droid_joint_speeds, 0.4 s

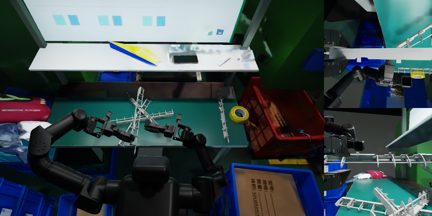R joints -19 -28 18 -105 -145 47 -26, 422 52 191, 18 98 0, 1 0 -100, 32. L joints -155 58 -163 -106 160 65 -18, 320 132 208, -18 -85 -49, -1 -50 87, 24. Camera -148 -44 1255, 56 0 -83, 3 -100 2

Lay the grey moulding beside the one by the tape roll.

[-0.05, 0.17, 0.11, -0.06, 0.11, -0.20, -0.11, 0.72, 0.00, 0.00, 0.00, 0.00, 0.00, 0.00, 0.01, 0.92]
